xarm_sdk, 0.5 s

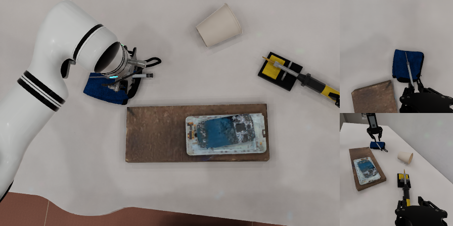R 385 -260 79, 45 53 -71, 85 -51 16, 37. L 422 151 73, 20 4 -98, 96 -19 19, 19. Camera 151 -18 841, 24 11 -97, 2 -99 -11
right.set_servo_cartesian([385.2, -260.0, 78.7, 167.2, -43.0, 68.0])
right.set_gripper_position(502)
left.set_servo_cartesian([421.7, 150.5, 73.4, 169.2, -4.5, 79.4])
left.set_gripper_position(264)

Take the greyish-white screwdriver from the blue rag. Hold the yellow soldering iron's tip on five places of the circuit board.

right.set_servo_cartesian([386.7, -265.6, 78.2, 165.8, -43.9, 70.9])
right.set_gripper_position(507)
left.set_servo_cartesian([436.7, 156.6, 74.2, 171.0, -3.0, 90.9])
left.set_gripper_position(274)
